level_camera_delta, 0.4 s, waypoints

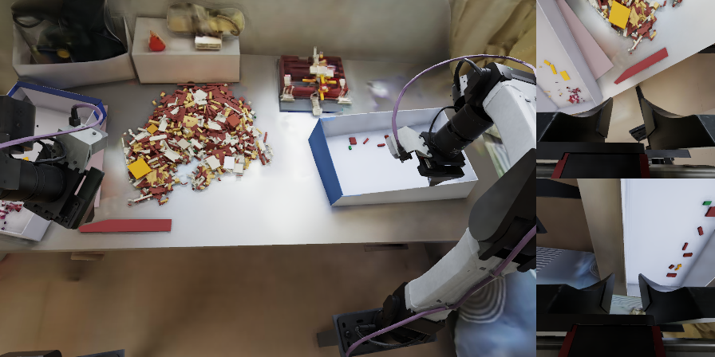R 432 599 361, -15 98 -10, -13 8 99, 48. L -273 585 236, 19 91 37, 89 0 -45, 57. Camera 726, 11 88 47, 99 -12 0

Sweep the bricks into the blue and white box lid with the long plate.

R481483472499501513500 L500500500500500500501
